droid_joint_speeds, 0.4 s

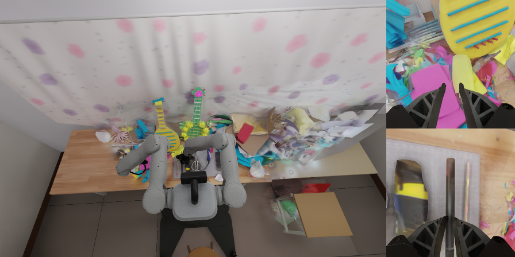R joints 14 -90 -53 -88 12 -25 21, 313 87 44, -21 32 -92, 0 94 33, 11. L joints 161 95 -34 -119 165 -51 -76, 360 372 160, 57 -24 -79, -38 -92 1, 24. Camera -110 0 1374, 49 -1 -87, -5 -100 -2

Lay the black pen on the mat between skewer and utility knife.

[-0.10, -0.03, -0.03, 0.08, -0.05, 0.01, -0.04, 1.00, 0.00, 0.00, 0.00, 0.00, 0.00, 0.00, 0.00, 0.71]
